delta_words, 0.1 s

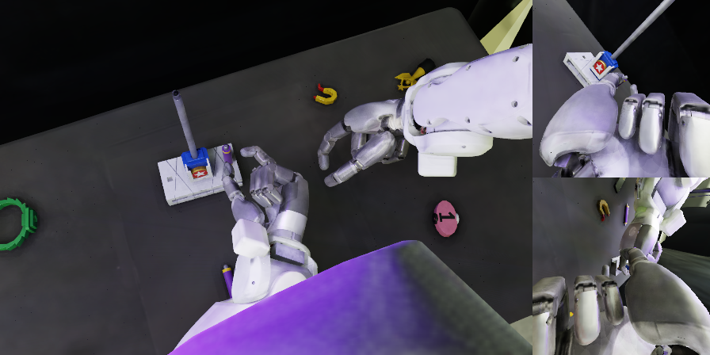R 99 681 286, -61 60 -52, 2 -65 -76, 39, tips -32 -71 202, -28 -118 199, -14 -76 99, 6 -79 90, 22 -88 79. L -46 688 312, -68 -10 73, 73 3 68, 23, tips -44 80 195, -40 110 194, -18 73 100, 1 74 93, 22 80 85. Camera 789, 0 93 38, 100 0 0

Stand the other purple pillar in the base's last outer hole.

R right 0 tipaway 0 open 2t500499500i500500500 L right 1 up 6 near 6 tipaway 1 cw 1 tipleft 3 open 3t500500500i500500500r500500500
